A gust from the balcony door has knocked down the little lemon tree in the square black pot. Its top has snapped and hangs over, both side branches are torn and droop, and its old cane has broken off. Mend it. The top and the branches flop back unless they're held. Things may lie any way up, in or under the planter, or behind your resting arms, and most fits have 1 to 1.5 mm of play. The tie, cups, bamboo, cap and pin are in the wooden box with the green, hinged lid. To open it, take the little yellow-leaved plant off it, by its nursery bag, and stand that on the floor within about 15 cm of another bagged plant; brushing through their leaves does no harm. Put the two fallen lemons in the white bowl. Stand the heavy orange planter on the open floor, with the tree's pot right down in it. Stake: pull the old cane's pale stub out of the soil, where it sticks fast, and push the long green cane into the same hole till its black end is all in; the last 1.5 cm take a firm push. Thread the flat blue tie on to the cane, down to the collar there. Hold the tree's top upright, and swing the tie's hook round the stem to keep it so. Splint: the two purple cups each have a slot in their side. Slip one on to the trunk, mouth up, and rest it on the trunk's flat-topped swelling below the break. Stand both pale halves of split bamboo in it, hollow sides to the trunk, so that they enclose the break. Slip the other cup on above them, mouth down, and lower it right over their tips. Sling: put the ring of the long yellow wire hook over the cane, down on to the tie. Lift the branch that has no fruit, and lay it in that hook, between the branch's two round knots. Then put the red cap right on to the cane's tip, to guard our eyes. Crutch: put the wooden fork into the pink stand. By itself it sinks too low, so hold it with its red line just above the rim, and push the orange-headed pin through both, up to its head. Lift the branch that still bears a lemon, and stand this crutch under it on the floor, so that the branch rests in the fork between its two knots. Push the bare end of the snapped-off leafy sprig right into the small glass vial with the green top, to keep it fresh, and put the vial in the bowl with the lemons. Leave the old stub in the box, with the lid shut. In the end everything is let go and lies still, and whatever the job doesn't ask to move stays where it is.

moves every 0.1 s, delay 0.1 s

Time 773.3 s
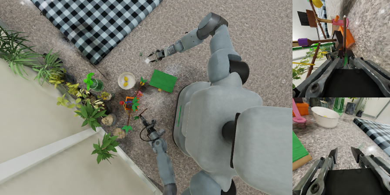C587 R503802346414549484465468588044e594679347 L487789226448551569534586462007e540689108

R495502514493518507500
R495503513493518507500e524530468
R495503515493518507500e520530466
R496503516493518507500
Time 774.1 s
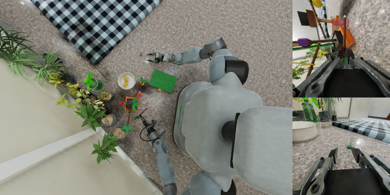C587 R499805353407531519515487598044e607701324 L487789226448551569534586462007e540689108

R498502512496512504500
R496502509496511505500e498516474
R496502510495513505500e497517472
R497502511495513504500
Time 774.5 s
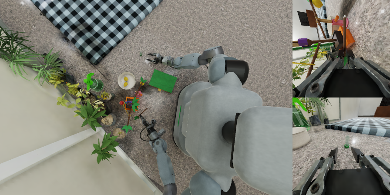C587 R498807356409527532532496595044e607706315 L487789226448551569534586462007e540689108

R498500508498507503500
R500500506
R501500504
R500499503
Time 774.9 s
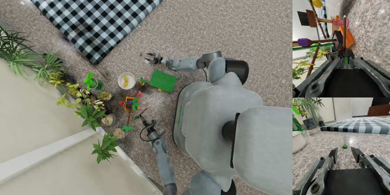C587 R498807358411526538539500592044e606709310 L487789226448551569534586462007e540689108

R500500502
R500500502
R500500502
R499499502
R499499502
R500500502
R500500503
R500500503
R499499502
R500499502
R490502508
R482504513
R480503514
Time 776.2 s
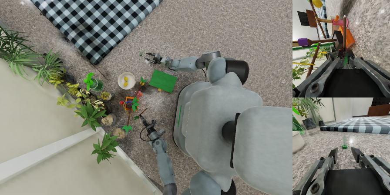C587 R496808359411526538539500592044e604710310 L487789226448551569534586462007e540689108

R485504512e484508491
R489505509e487507490
R495502509
R495501508
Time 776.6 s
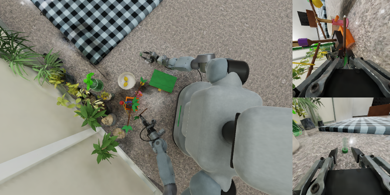C587 R490809362411525538539500592044e597713308 L487789226448551569534586462007e540689108

R494503505
R493502505e492504493
R493502505e493505491
R495502507
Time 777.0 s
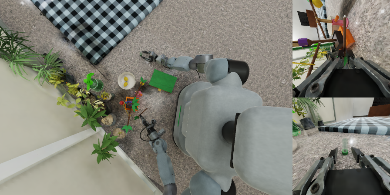C587 R487809363411525538539500592044e593714307 L487789226448551569534586462007e540689108

R494502507
R496502504
R498500502500501499460
R500500501500501499460
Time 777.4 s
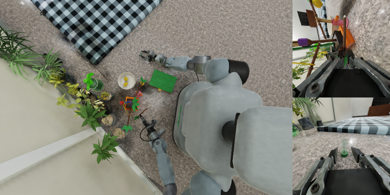C587 R485810365411526539540500592039e590714306 L487789226448551569534586462007e540689108

R500500501500500500467
R501501502500500500481
R501500502500501500481
R501500502500501500481
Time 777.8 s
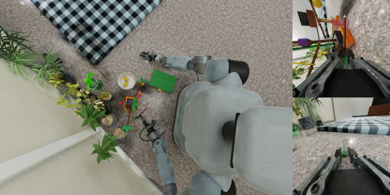C587 R485810364411526538540500592020e591714306 L487789226448551569534586462007e540689108

R501500502
R500501502
R500501502
R500500502
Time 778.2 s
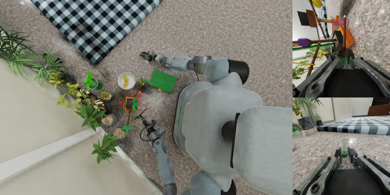C587 R485810365411526538540500592020e591714306 L487789226448551569534586462007e540689108

hold
hold
R501501502
R501501502
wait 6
R500487500
R500474500501500499490
R501470495505496499490
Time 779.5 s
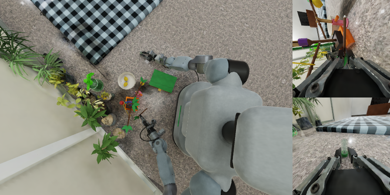C587 R486808366412527540541499591020e595713306 L487789226448551569534586462007e540689108

R502475489507494498490
R507480482510491495490e531490502
R509479477513489494490e534487502
R512476481513490494490
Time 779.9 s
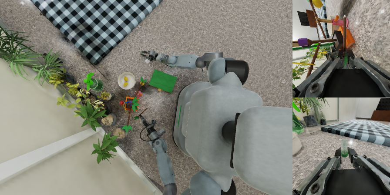C587 R488799361410528535532485594020e608708310 L487789226448551569534586462007e540689108

R512476479514488494490
R511476476514487494490
R512479474514488493490
R511478474514488493490
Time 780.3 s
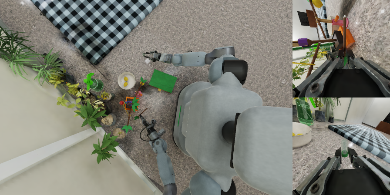C587 R493790354409530527515463592020e620700314 L487789226448551569534586462007e540689108

R511478473514488493490
R512478474514488494490
R512479474514487494490
R512482476514487494490
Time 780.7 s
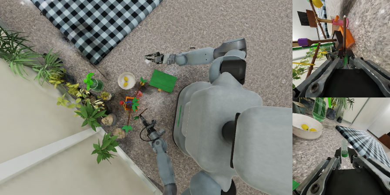C587 R498782345408535519495443582020e629690320 L487789226448551569534586462007e540689108

R512483476514487495490
R512487477513486496490
R512489477513486497490
R513492478514486497490e506482510
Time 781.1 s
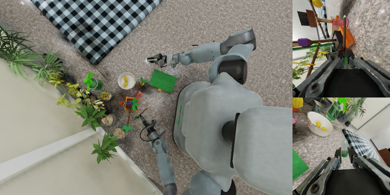C587 R503776336408538509476429566020e633680327 L487789226448551569534586462007e540689108

R513495476513485497490
R512496480512485498490
R512498480512485499490
R513502478512485499490
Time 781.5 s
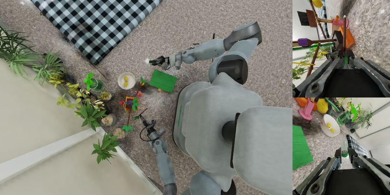C587 R507774328409541497462418544020e634673331 L487789226448551569534586462007e540689108

R513504478512484499490
R513504480511484500490
R513506481511484500490
R514509481511484500490
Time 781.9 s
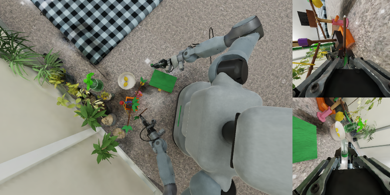C587 R512774320411542484455413519020e632669336 L487789226448551569534586462007e540689108

R513509482511483500490
R512509483510483500490
R511509484510484501490
R511511482510483501490
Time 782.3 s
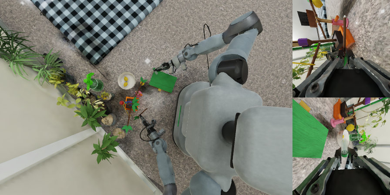C587 R517778313416545470455411494021e628667340 L487789226448551569534586462007e540689108

R511511482510483501490
R509509483510483502490
R509510482510483501490
R508509481510483501490
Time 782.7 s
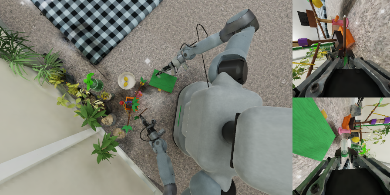C587 R521782305424549457461413469021e624667343 L487789226448551569534586462007e540689108

R507508481510483501490
R507508479509483501490
R505506478509483501490
R504506477510483501490
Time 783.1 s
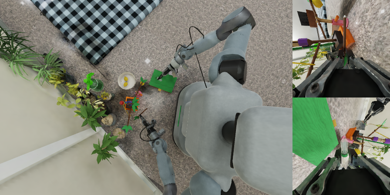C587 R524786298436555447473419449021e619666346 L487789226448551569534586462007e540689108

R503504476510483501490
R501503475509483501490
R501503474509482501490
R499502473509482501490
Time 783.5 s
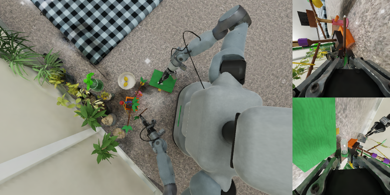C587 R526789289449563441489428432021e615667348 L487789226448551569534586462007e540689108

R497501472509483501490
R495499471509483501490
R494498468509482501490
R491496466508482501490
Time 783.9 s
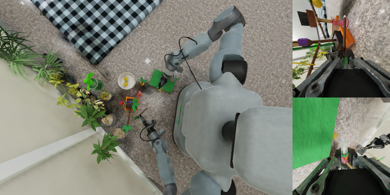C587 R525790278464572440508439421021e610670348 L487789226448551569534586462007e540689108

R490495466508483501490
R489495466509483501490
R489495465509482500490
R488495465509482501490
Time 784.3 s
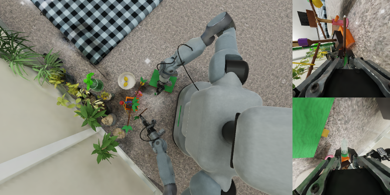C587 R523790266479580444528450418021e602678346 L487789226448551569534586462007e540689108

R487495467509483501490e461519496
R492496478504490501490e468505503
R493497483504490501490
R495501484507489500490
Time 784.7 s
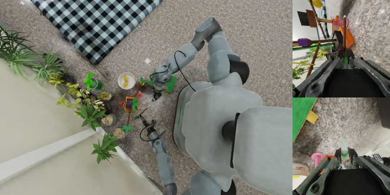C587 R519789255489585449544458421021e590685345 L487789226448551569534586462007e540689108

R491499480506489501490
R496499490504492500490e460490507
R496501494503494500490e467492504
R494503496504494500490
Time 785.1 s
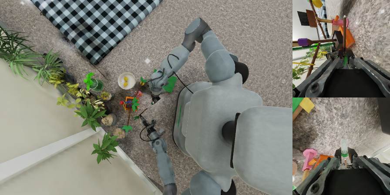C587 R516789249495589454554463424021e575685345 L487789226448551569534586462007e540689108

R494502495503494500490
R495502495503495500490
R496503497503496500490e474493499
R496502496503495500490
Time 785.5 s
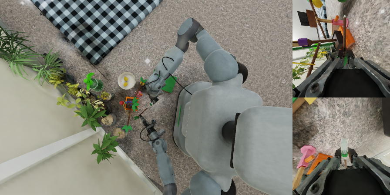C587 R514790247498590457559466427021e565683345 L487789226448551569534586462007e540689108

R496502497503495500490
R497502497502497500490
hold
R502501501e492494501
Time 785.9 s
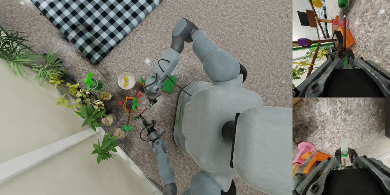C587 R512790245500591459562468429021e557682344 L487789226448551569534586462007e540689108

R502501501e493494501
R501500502
hold
R502501501
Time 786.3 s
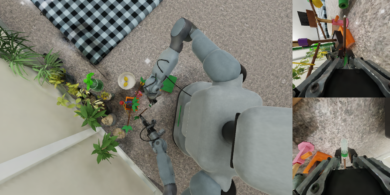C587 R512790246500592460563468429021e555681344 L487789226448551569534586462007e540689108

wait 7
L504499504501501500494
L507499508501502499494
L509499510
L509499509500502499494
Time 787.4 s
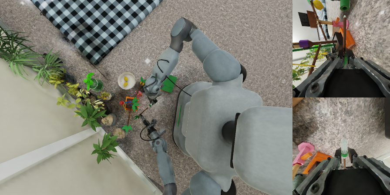C587 R512790246500592460563469429021e556681344 L488788227449550570534586462007e540689108

L505499506
L504500504
L505500505
L506500505
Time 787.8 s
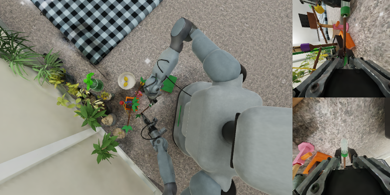C587 R512790246500592460563469429021e556681344 L490788230450551570534586462007e540690109

L507501505
L507501505
L507500505
L505500504
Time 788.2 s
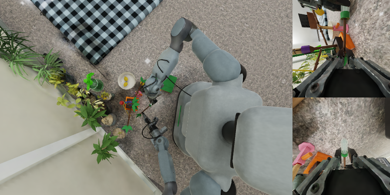C587 R512790246500592460563469429021e556680344 L492788231450551570534586462007e540691110

L504500503
L504499503
L504500503
L504500503
L504500503
L504500503
L504500503
L503499502
L502499501
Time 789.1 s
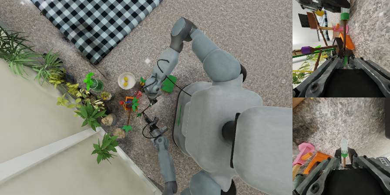C587 R512791246500592460563469429021e556680344 L492788231450551570534586462007e540691110

L502500501
L502500501
L502499501
hold
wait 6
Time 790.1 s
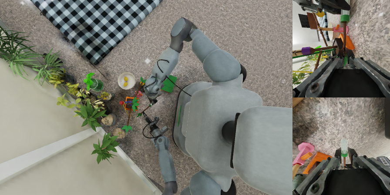C587 R512790246500592460563469429021e556681344 L493788232450551570534586462007e540691110

hold
L504501504
L509501509501501499494
L513501512
L510501510
L508501509
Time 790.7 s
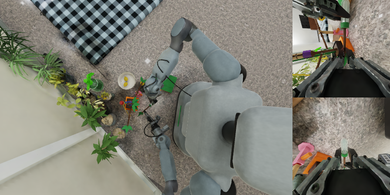C587 R512790246500592460563469429021e556681344 L496788235451551571534586462007e540692111

L506501506
L505500505
L505500505
L504500504
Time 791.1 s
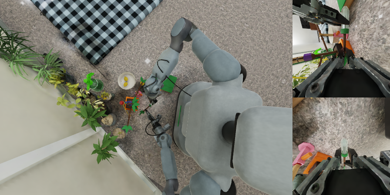C587 R512790246500592460563469429021e556680344 L499788237451551571534586462007e541694112

L505500505
L506500505
L505501505
L502501502
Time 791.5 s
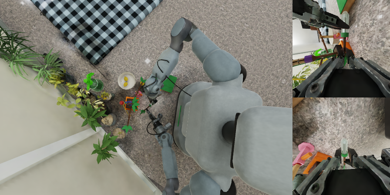C587 R512790246500592460563469429021e556680344 L500788238451551571534586462007e541694113

hold
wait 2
L500501501500501500518
L500501501500501500518
L499501500500500500514
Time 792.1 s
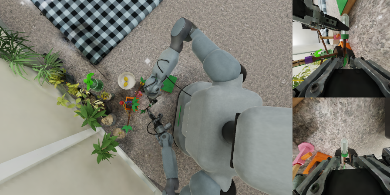C587 R512790246500592460563469429021e556680344 L501788239452551572534586462015e541695113

L495501497
L495501496
L495501496
L495501496
L495501496
L495501496
L496501496
L497501497
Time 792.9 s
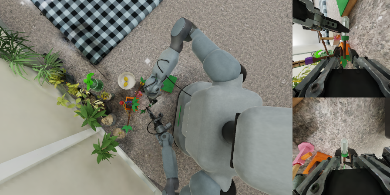C587 R512790246500592460563469429021e556680344 L502788240452550572534586462023e541695113

L498501498
L498501499
hold
hold
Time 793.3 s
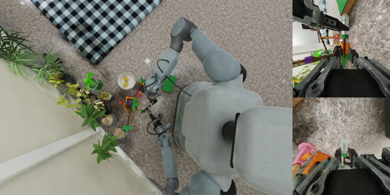C587 R512790246500592460563469429021e556680344 L501788239452551572534586462023e541694112

hold
L506494491
L511487482
Re488491502 L517481478
Re484487502 L520476480
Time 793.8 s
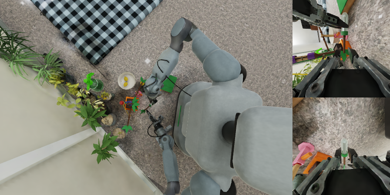C587 R512790246500592460562468429021e555680344 L502785233451551571534586462023e542691109

R499500502 L517481487
R500483518499497504490 L518478485
R501465533497496508490 L520470479
R500464537498497508490e519452529 L516480485
